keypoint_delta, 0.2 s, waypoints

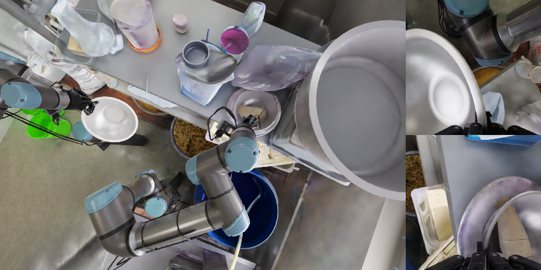R 162 659 93, 24 90 35, 51 -43 75, 4. L -508 766 222, 7 97 22, -52 -16 84, 5. Camera 1187, 0 100 9, 100 0 0

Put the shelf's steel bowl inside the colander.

R500487495502499503497503497 L500500500502501496497499504
